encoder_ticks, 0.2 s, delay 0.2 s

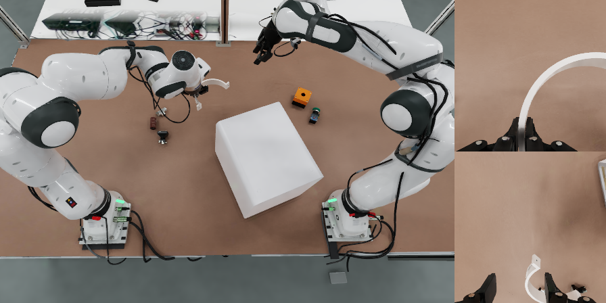R joints 19 10 13 -100 19 123 112, 545 -122 345, 3 38 -93, -100 -2 -4, 55. L joints -44 8 1 -126 24 146 -63, 469 142 189, 32 -1 -95, 3 -100 2, 10. Camera -220 21 1130, 40 -2 -92, -1 -100 2
2263,2165,2191,912,2267,3444,3317,55,1545,2137,2060,610,2320,3715,1329,10

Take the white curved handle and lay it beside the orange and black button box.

2296,2196,2202,896,2281,3528,3421,55,1504,2198,2044,703,2347,3653,1248,0
